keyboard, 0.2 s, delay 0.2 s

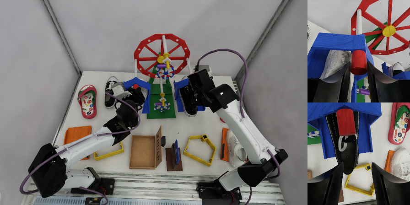R 224 627 457, 16 68 71, 98 -16 -6, 49. L -68 632 504, -7 -1 100, 83 -56 5, 26. Camera 931, 2 82 57, 100 -3 0

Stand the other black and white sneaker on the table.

R> a1 L> x26
